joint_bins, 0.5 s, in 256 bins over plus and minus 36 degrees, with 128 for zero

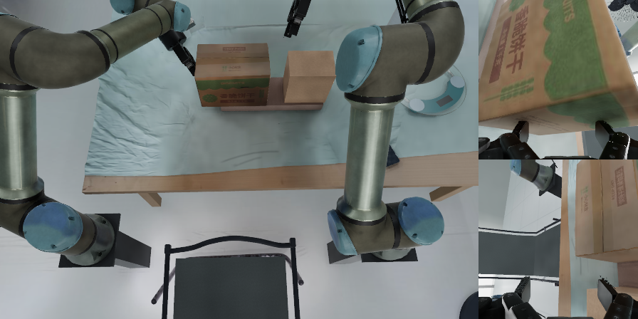R joints 95 -50 44 -34 -67 93, 513 -161 297, -74 32 -59, 63 3 -78, 78. L joints 65 -48 73 -73 -142 -109, 512 122 127, -71 -54 -45, -55 3 84, 78. Camera -157 -16 993, 39 1 -92, -1 -100 -1

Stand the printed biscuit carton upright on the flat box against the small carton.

128 128 128 128 128 128 228 122 130 125 123 124 120 228
